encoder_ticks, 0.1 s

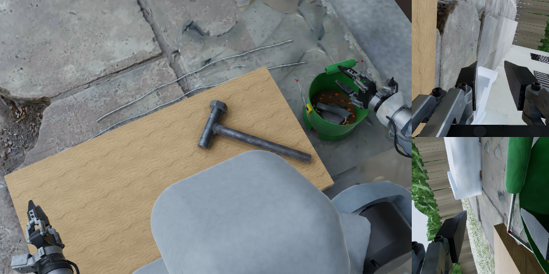R joints -73 34 6 49 138 -33 -41, 433 -570 199, 93 24 -27, -29 2 -96, 59. L joints 112 -66 -35 -128 -123 -14 -2, 380 295 359, 95 3 -32, 31 19 93, 28. Camera -29 67 1481, 33 -16 -93, -43 -90 0
1219,2431,2120,2606,3618,1670,1579,59,3317,1302,1646,594,647,1886,2020,28

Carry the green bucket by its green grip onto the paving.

1136,2395,2134,2647,3643,1678,1545,60,3317,1302,1646,594,647,1886,2020,30
